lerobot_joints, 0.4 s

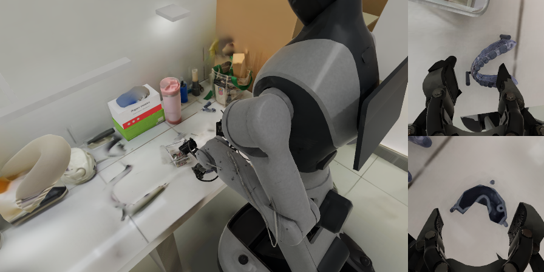R joints -105 -85 56 -115 -99 -11 61, 250 20 17, 38 39 -84, 70 -72 -1, 98. L joints 119 -92 -84 -127 85 -1 -67, 236 180 18, 36 -15 -92, -5 -99 14, 51. Camera -205 595 893, 49 -46 -74, -69 -72 0
{"right_j1.pos": -105.2, "right_j2.pos": -85.4, "right_j3.pos": 55.8, "right_j4.pos": -115.4, "right_j5.pos": -99.3, "right_j6.pos": -10.5, "right_j7.pos": 61.0, "right_grip.pos": 81, "left_j1.pos": 118.9, "left_j2.pos": -92.0, "left_j3.pos": -84.4, "left_j4.pos": -126.9, "left_j5.pos": 85.3, "left_j6.pos": -1.0, "left_j7.pos": -67.0, "left_grip.pos": 42}

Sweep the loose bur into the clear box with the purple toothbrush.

{"right_j1.pos": -105.2, "right_j2.pos": -85.4, "right_j3.pos": 55.9, "right_j4.pos": -115.3, "right_j5.pos": -99.4, "right_j6.pos": -10.4, "right_j7.pos": 60.9, "right_grip.pos": 48, "left_j1.pos": 118.7, "left_j2.pos": -92.1, "left_j3.pos": -84.4, "left_j4.pos": -126.9, "left_j5.pos": 85.4, "left_j6.pos": -1.0, "left_j7.pos": -67.0, "left_grip.pos": 9}
